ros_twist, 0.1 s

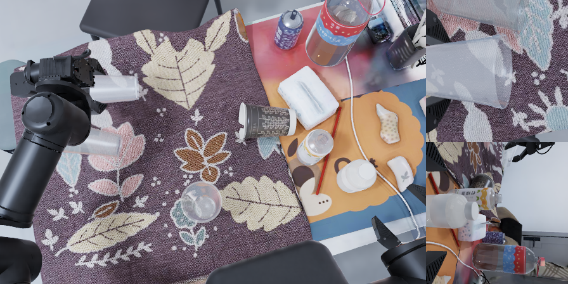R 144 -366 110, 91 37 -18, 37 -93 0, 108. L 593 196 97, 14 -19 -97, 96 -22 18, 72. Camera 159 40 1030, 23 -7 -97, -30 -95 0

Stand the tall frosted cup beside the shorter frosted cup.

right_twist: {linear: {x: 0.000, y: 0.000, z: 0.000}, angular: {x: 0.00, y: 0.00, z: 0.00}}
right_gripper: {position: 0.107}
left_twist: {linear: {x: -0.116, y: -0.009, z: 0.024}, angular: {x: 0.43, y: -0.61, z: -0.50}}
left_gripper: {position: 0.068}
